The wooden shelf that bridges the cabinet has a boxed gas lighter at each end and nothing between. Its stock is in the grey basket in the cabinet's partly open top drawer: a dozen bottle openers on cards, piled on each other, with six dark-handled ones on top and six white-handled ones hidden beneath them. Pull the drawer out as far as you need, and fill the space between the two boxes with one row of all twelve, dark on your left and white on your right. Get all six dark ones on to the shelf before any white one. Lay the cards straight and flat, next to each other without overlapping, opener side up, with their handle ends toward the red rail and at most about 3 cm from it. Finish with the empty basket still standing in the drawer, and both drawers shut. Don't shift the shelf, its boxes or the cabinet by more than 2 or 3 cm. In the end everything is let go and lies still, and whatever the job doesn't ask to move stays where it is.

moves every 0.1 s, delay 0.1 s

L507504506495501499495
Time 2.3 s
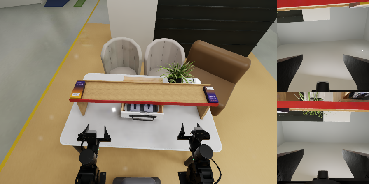C550 R577686346502504600400501502084 L445681342500496600400493499084

L514509511491502498495
L522513519485501496486
L528515526481501494488
L532517530478501493482
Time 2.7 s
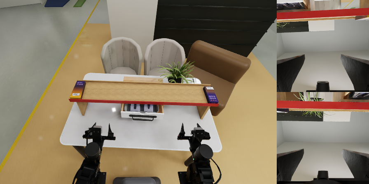C550 R577686346502504600400501502084 L453688348505515599400496505072

L534518531477502492487
L536520532476502491482
L537523531475503491487
L539526530474504492482
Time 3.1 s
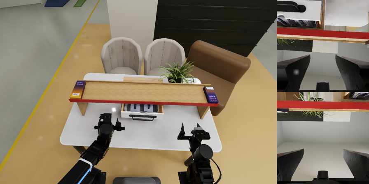C550 R577686346502504600400501502084 L466695360510544589401508508049

L539527529473504492487
L539529528472504493482
L538529526472504493487
L537532523473504494484
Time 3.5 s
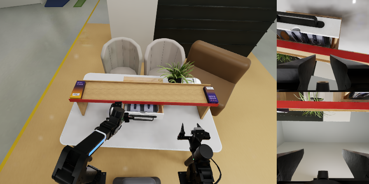C550 R577686346502504600400501502084 L481704372521570568403521508026

L536534521474504494490
L533538515478504496491
L529541510482504498495
L525542505486503500500
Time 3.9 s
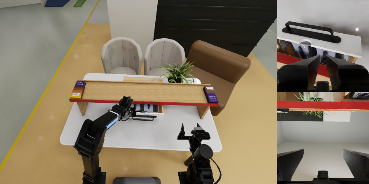C550 R577686346502504600400501502084 L495717381529585543405530506011

L522542503489502500500
L516538501493501500500
L512533501496501500500
L508525502
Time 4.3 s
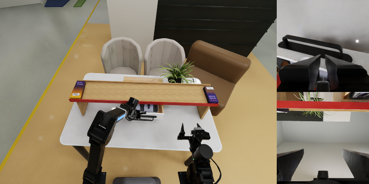C550 R577686346502504600400501502084 L502731382531590531405531504009

L507521501
L503515494
L500512487
L498510478
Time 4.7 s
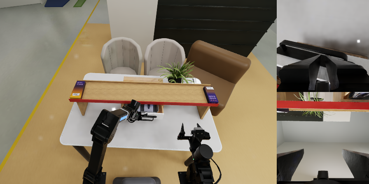C550 R577686346502504600400501502084 L505735382532589533405532505009

L497511470497500502500
L496512466496500502500
L496512465496500502500
L496512466496500502500
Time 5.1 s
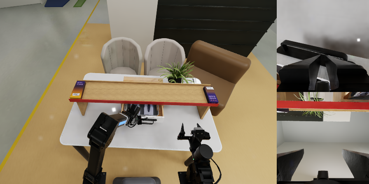C550 R577686346502504600400501502084 L504735373532588534405532506009

L496512467496500502500
L496512467496500502500
L495512466496500502500
L495512468496500502500
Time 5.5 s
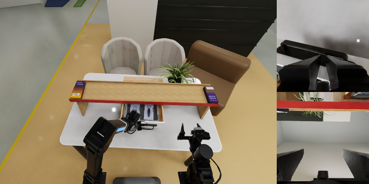C550 R577686346502504600400501502084 L504735363532588535405532505009

L495512470496500502500
L495511480496500502500
L496510489496500502500
L493498495497500502500
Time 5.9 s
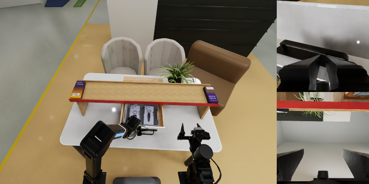C550 R577686346502504600400501502084 L504736355532589533405532505009

L490487496498500502500
L486474498
L484466501
L485469510500501504507
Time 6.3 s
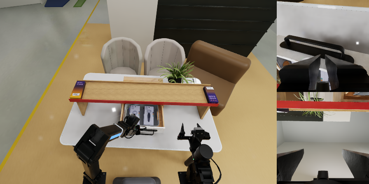C550 R577686346502504600400501502084 L501728355532589533405532504009

L486477517501501506507
L489490536504500509520
L490499553508499512517
L493506560512499516520
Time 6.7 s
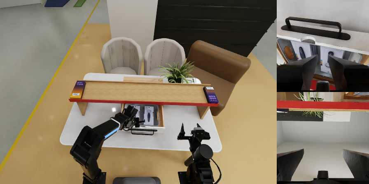C550 R577686346502504600400501502084 L498719365527589537404527505026

L495509558514499518512
L498510544512500515507
L499510529510500512500
L499507514505500507500
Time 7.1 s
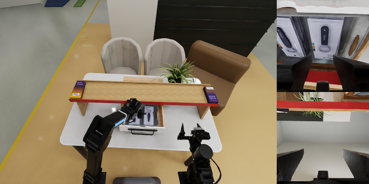C550 R577686346502504600400501502084 L497721383511586550401508507042

L499505507503500504500
L499503504
L499504503
L498505502
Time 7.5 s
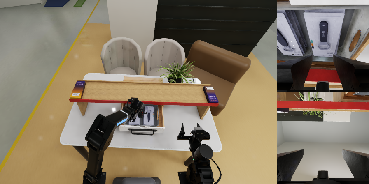C550 R577686346502504600400501502084 L497722386508584554400505507042

L498505502
L499503501
L499501501
hold
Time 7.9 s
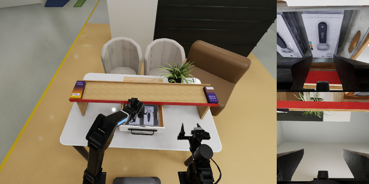C550 R577686346502504600400501502084 L497723386506584553400503507042

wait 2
L500503499
L500505497
L500506496
L500507495
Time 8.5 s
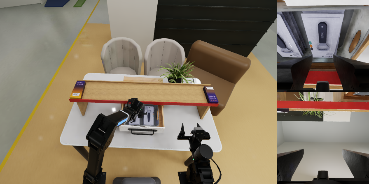C550 R577686346502504600400501502084 L497723386506584554400503507042

L499508495499500500500
L499507494
L500507494
L500507494
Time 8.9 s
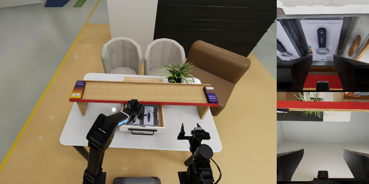C550 R577686346502504600400501502084 L496725385506584554400503508042

L500506495499499500500
L500507495
L500508495
L499507495
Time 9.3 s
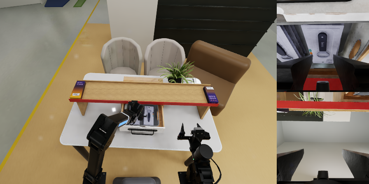C550 R577686346502504600400501502084 L497727383506584553400502508042

L499506496
L500507497
L500507497
L500507497
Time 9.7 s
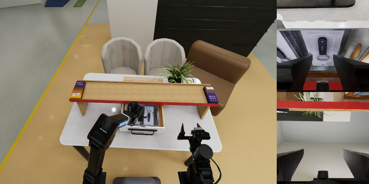C550 R577686346502504600400501502084 L497729383506584553400502508042

L500507498
L499507498
L499507497
L499506498
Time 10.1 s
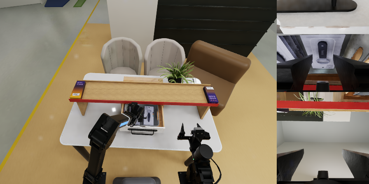C550 R577686346502504600400501502084 L497731383506584553400502508042

L499507498
L500507498
L500507497
L499509495
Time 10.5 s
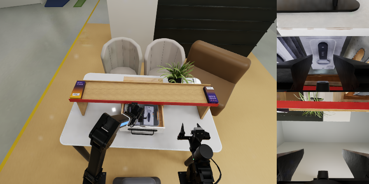C550 R577686346502504600400501502084 L497732383506584554400503507042

L499509494
L500500500500500500500
L500500500
hold
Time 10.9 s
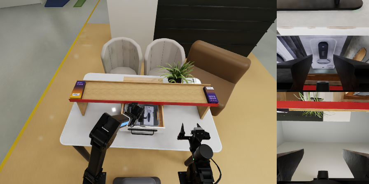C550 R577686346502504600400501502084 L497732384506583556400503507042

L499501499
L499502498
L499503498499500500460
L499503498500500500460
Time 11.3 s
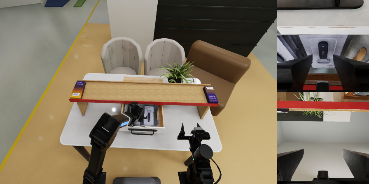C550 R577686346502504600400501502084 L497732384506583556400503507035

L499503498500500500472
L499503498499500500484
L499497496495500501484
L498490494490500503484
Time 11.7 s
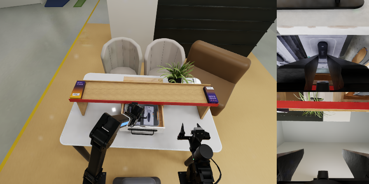C550 R577686346502504600400501502084 L497732384506583555400503507017

L496481490486500503490
L495474487484500503490
L489469475488498502490
L484466465493497501490
